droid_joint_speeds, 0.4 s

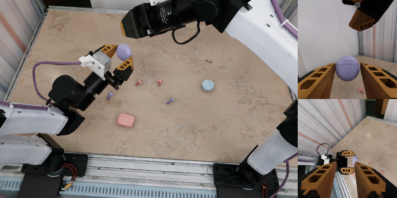R joints 46 97 108 -50 -25 15, 269 71 354, 20 80 -57, 73 -51 -46, 39. L joints -36 72 10 78 2 4, 273 101 252, 77 -59 26, -58 -81 -10, 49. Camera -125 8 716, 48 1 -87, 6 -100 2

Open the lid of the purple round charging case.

[0.01, 0.04, -0.08, 0.02, 0.00, -0.06, 0.58, 0.00, -0.02, -0.01, -0.01, 0.00, 0.00, 0.51]
